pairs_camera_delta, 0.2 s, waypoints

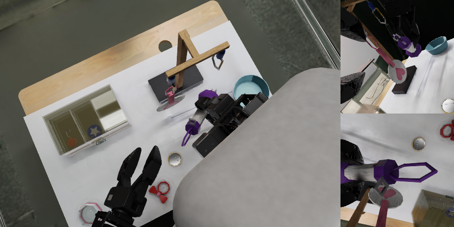R 94 -6 873, -30 -4 95, -65 -72 -23, 30. L -58 89 764, 32 -81 49, -70 15 70, 60. Camera 1023, 0 -18 -98

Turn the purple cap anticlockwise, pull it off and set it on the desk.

R: position x=+0 y=+0 z=+0 rotation rx=+0.0 ry=+0.0 rz=+0.0 grip=-30 | L: position x=+19 y=-1 z=-1 rotation rx=+0.2 ry=-6.1 rz=+6.7 grip=-1
